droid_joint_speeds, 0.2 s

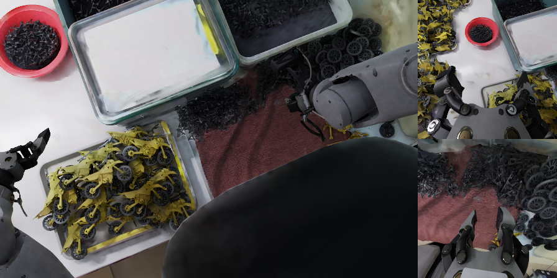R joints 38 -48 -77 -123 46 29 -4, 336 -262 65, 33 7 -94, 18 -98 -1, 44. L joints 83 -85 -118 -118 60 -35 -69, 457 348 211, 80 -22 -56, -27 -96 -1, 121. Camera 194 29 944, 14 -6 -99, -37 -93 0

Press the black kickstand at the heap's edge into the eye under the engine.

[-0.54, -0.22, 0.67, -0.03, 0.61, 0.80, -0.61, 0.63, 0.00, 0.00, 0.00, 0.00, 0.00, 0.00, 0.00, 0.00]
